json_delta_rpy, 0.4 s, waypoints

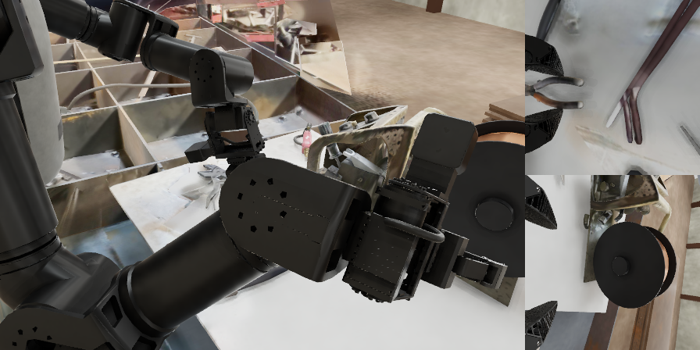R 491 -452 249, 77 30 -57, 38 -92 3, 92. L 444 -52 35, 20 -22 -96, 81 59 4, 44. Camera 66 -740 641, 40 75 -52, 88 -47 0

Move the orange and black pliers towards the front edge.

{"left": {"position": {"x": -1.6, "y": -1.6, "z": -14.4}, "rotation": {"roll": 0.1, "pitch": 0.1, "yaw": -0.1}, "grip": 0.00}}
